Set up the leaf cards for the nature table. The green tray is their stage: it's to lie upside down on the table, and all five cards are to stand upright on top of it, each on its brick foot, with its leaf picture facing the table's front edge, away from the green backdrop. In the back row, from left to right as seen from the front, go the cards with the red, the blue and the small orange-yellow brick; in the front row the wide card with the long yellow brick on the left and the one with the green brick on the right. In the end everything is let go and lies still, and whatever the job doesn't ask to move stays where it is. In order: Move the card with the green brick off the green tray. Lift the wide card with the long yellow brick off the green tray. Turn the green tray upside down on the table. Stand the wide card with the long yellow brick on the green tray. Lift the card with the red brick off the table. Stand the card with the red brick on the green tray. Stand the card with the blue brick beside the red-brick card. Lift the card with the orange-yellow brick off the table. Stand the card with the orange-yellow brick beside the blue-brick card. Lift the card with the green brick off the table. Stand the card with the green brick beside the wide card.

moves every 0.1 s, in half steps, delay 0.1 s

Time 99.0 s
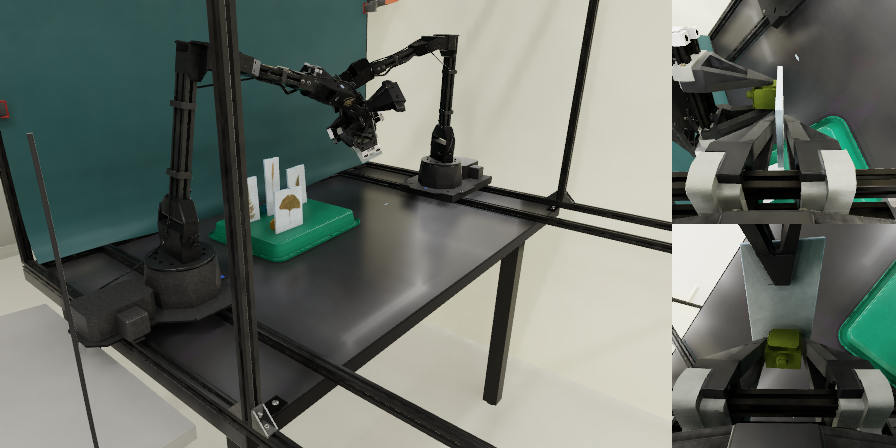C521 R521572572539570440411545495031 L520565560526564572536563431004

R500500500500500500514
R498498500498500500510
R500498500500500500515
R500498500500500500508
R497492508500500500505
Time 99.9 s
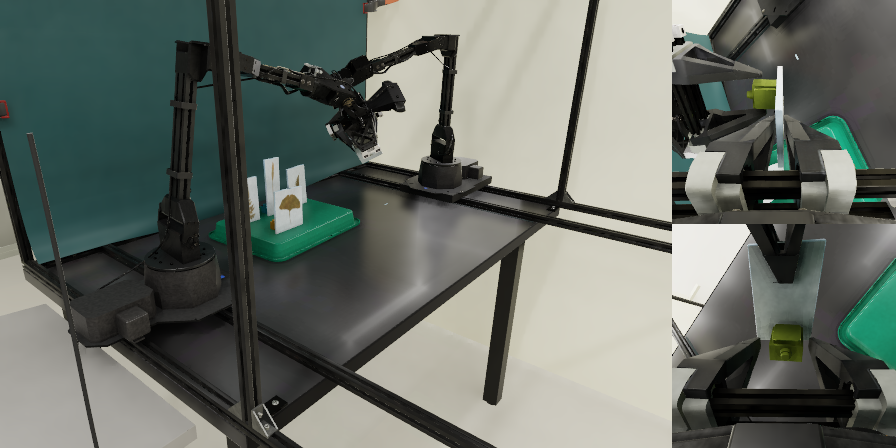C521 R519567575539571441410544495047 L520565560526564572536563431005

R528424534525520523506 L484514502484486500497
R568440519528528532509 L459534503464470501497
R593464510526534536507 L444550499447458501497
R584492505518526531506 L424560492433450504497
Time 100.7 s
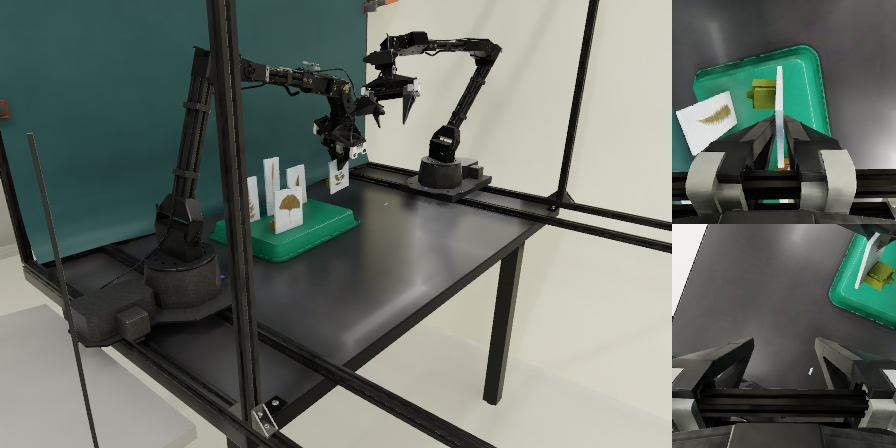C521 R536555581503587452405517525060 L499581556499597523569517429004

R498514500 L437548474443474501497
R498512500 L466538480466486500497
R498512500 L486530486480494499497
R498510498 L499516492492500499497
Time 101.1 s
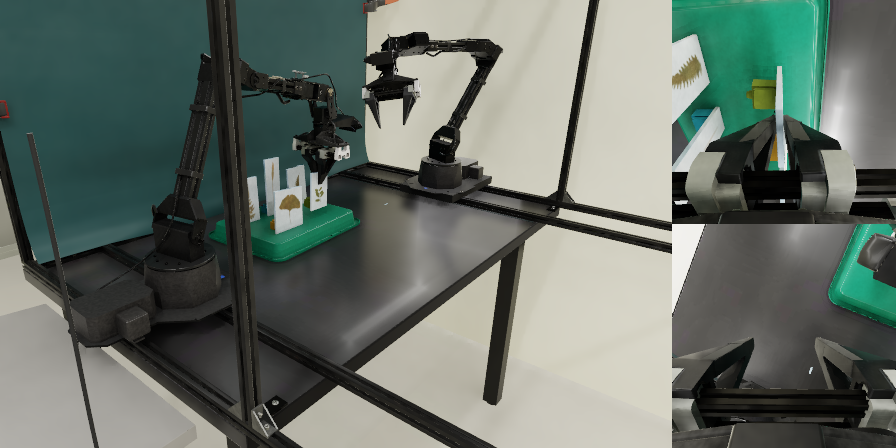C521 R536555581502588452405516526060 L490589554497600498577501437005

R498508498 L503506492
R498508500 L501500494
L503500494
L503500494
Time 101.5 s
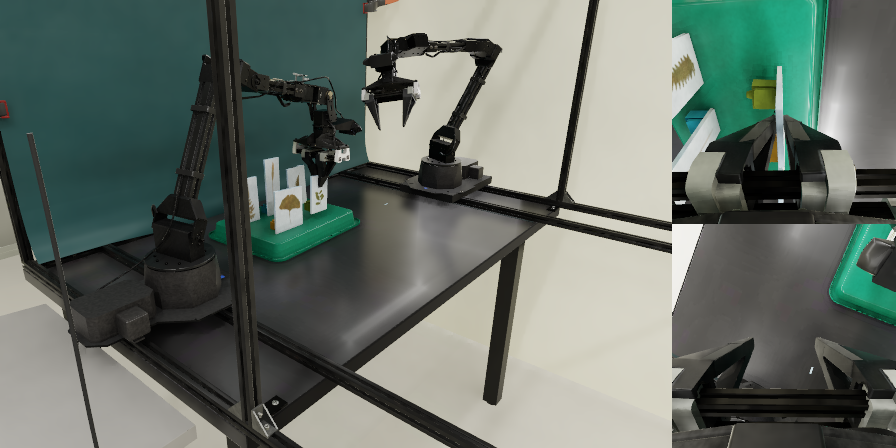C521 R536556581503588452405517526060 L490589554497600497577500437005

L501500494
L501500496
L501500496
hold
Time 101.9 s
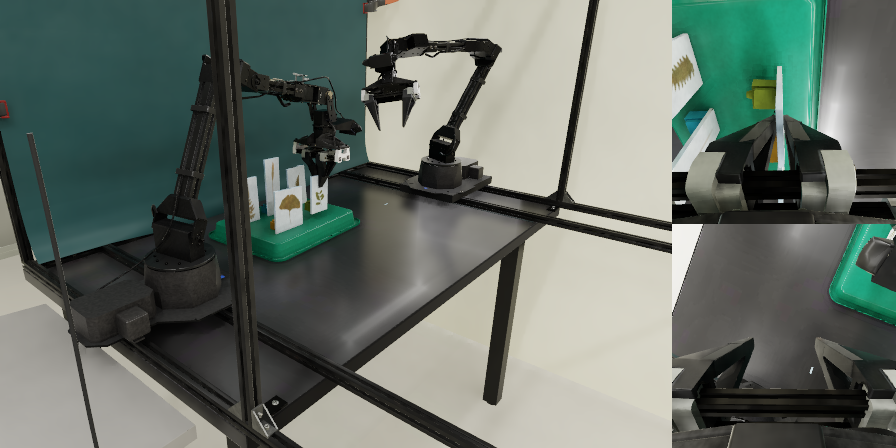C521 R536556581503588452405517526060 L490590553497600496577500436005

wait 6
L500502500
L500506500
L500514502501500496497
L502522502
L502518502
L499514504
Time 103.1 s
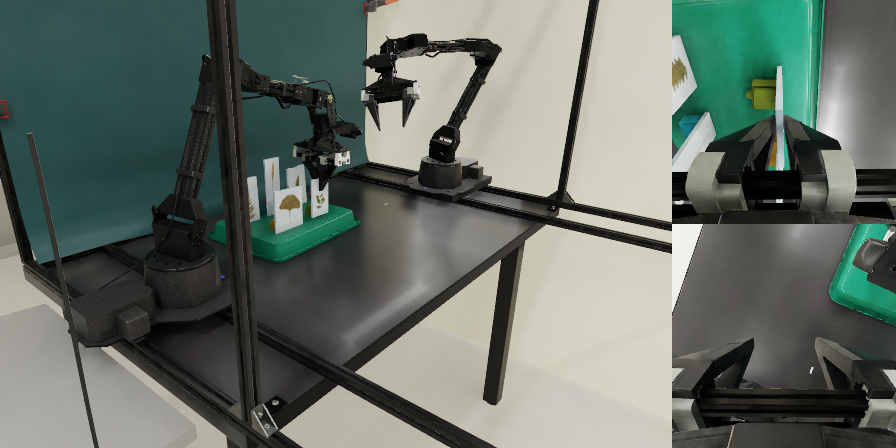C521 R536556581503588452405517526060 L491592553499600496577499436005

L498512504
L498510504
L498508504
L496508501
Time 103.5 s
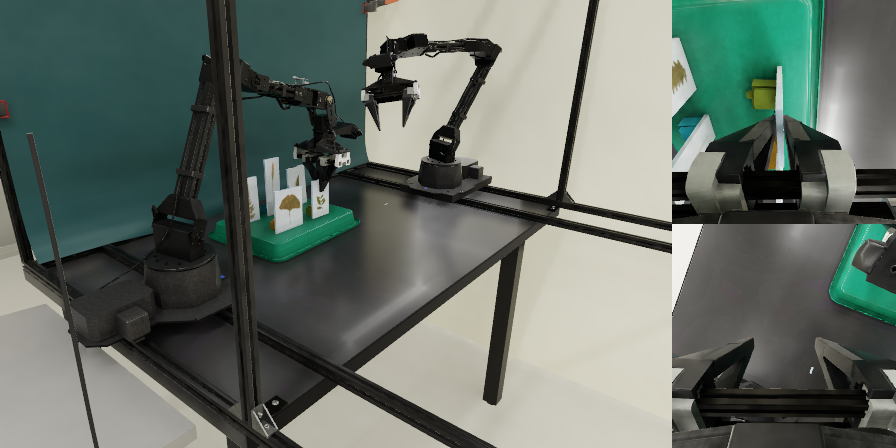C521 R536556581503588452405517526060 L491592553499600496577499436005

L496506501498500500514
L498506502498500500510
L498504502500500500524
L500500500500500500517
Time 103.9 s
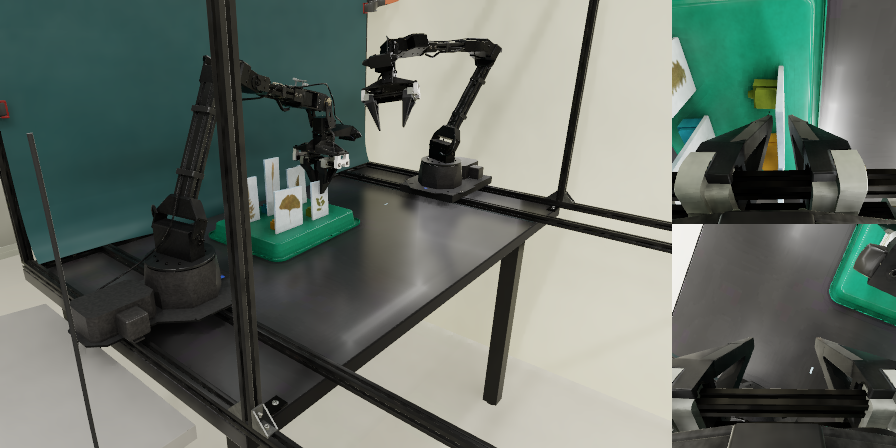C521 R536556581503588452405517526060 L490593553499600496577498436021

L502490500500500500510
L502480500
L504454502502500498500
L507432507506500497500
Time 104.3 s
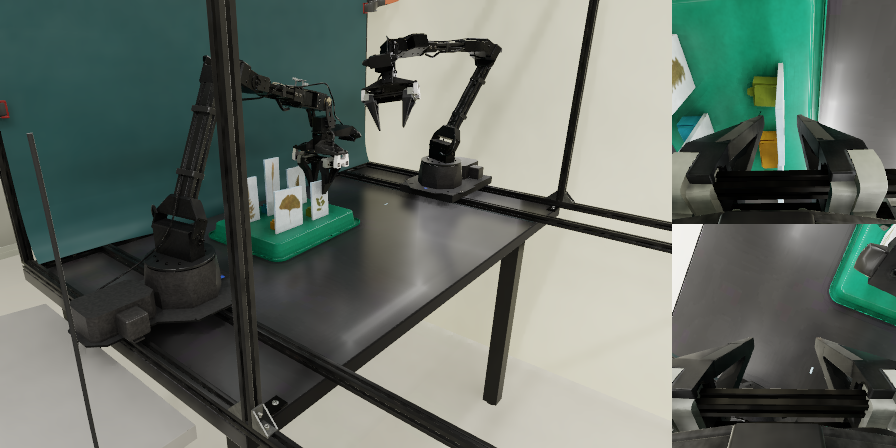C521 R536556581503588452405517526060 L490592553498600494577498436031

L513416508517502492519
L517402508526504485519
L518416504530504486522
L519438496528504487513
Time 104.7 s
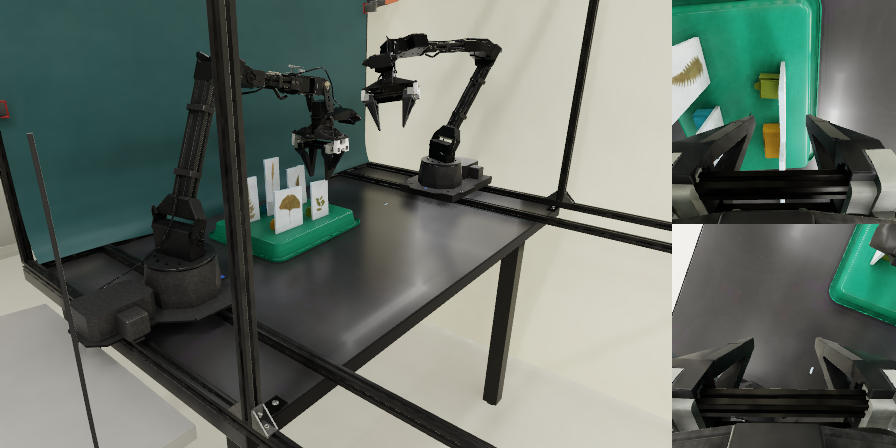C521 R536556581503588452405517526060 L491580555503600504576501435054

L517464494517504492507
L511476495511504495500
L509484495
L506484497
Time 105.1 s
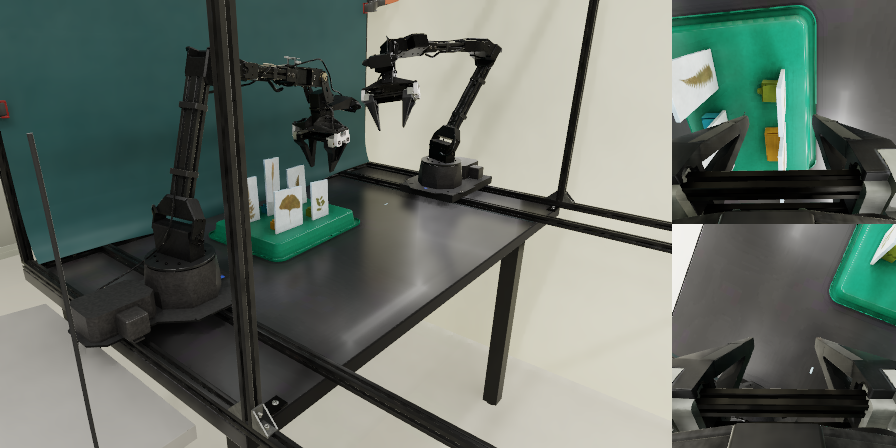C521 R536556581503588452405517526060 L492578554506599511575503434061

L506484497
L506484497
L506488497
L504494499
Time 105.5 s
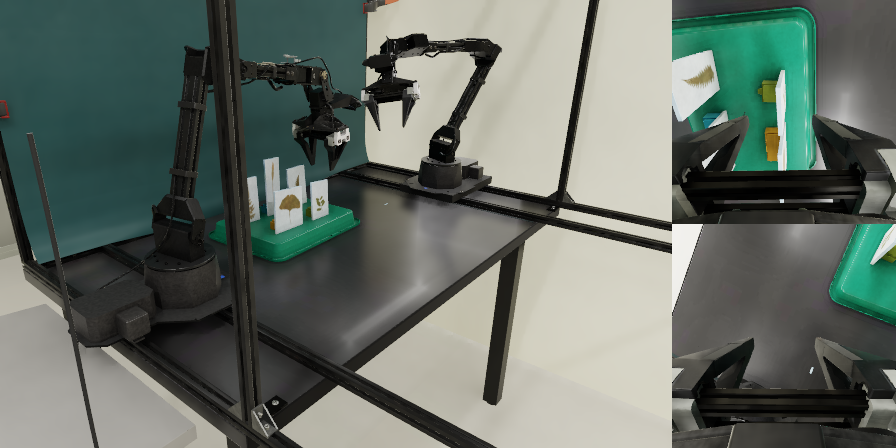C521 R536556581503588452405517526060 L492576554507599512575503434061

L502496498
hold
hold
hold
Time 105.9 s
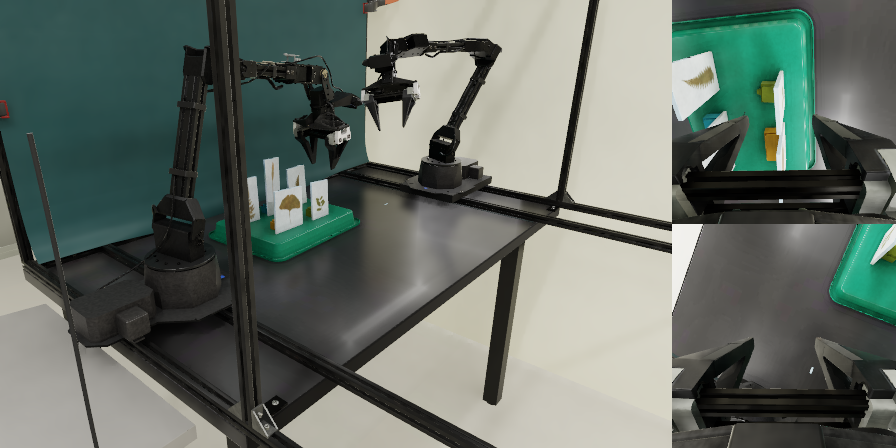C521 R536556581503588453405517526060 L493576554507599512575503434061

hold
hold
hold
hold
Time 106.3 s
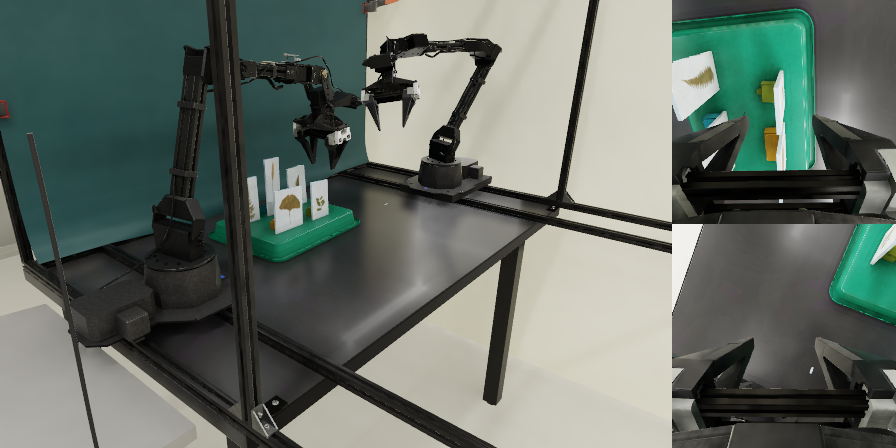C521 R536556581503588453405517526060 L493576554507599512575503434061

hold
hold
hold
hold
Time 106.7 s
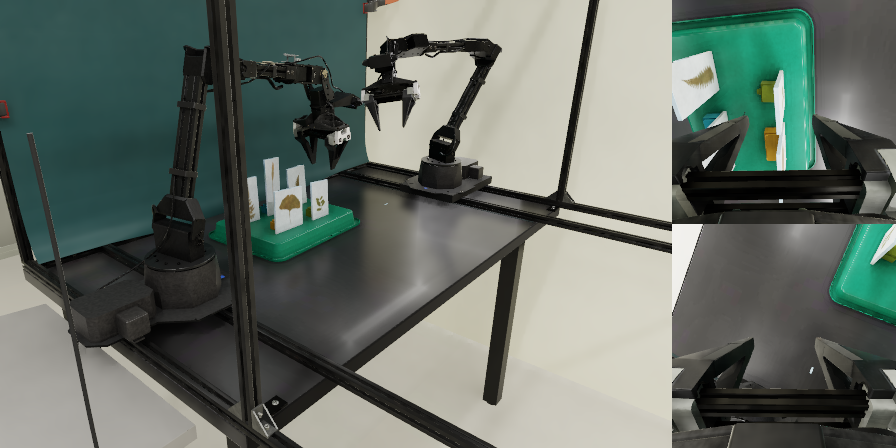C521 R536556581503588453405517526060 L493576554507599512575503434061

hold
hold
hold
hold
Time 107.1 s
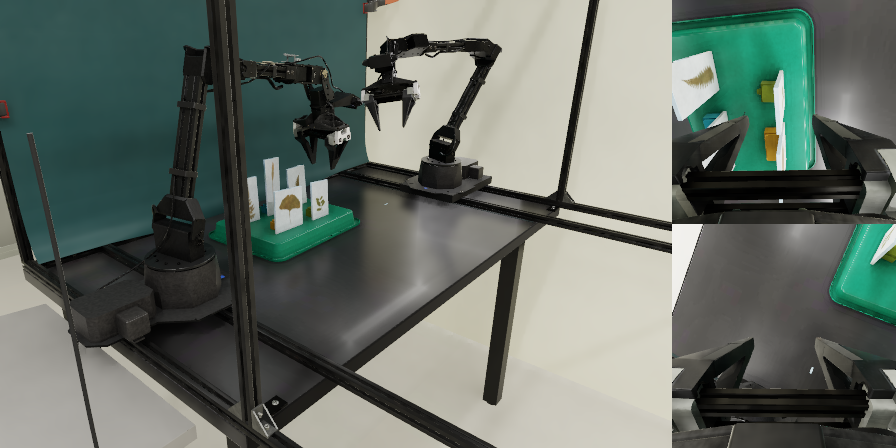C521 R536556581503588453405517526060 L493576554507599512575503434061

done
